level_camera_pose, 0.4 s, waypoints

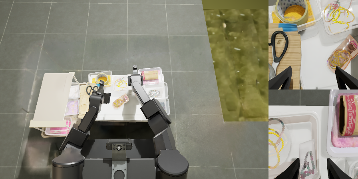R 24 1241 567, 0 96 29, 100 -1 4, 42. L -187 1170 440, 9 87 48, 99 -1 -17, 68. Camera 1311, 1 92 38, 100 -1 0
R506810392500596529600499504042 L453793360509587548599499483068

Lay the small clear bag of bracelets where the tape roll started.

R505811391500596527600499504032 L453793360509587549599500483068
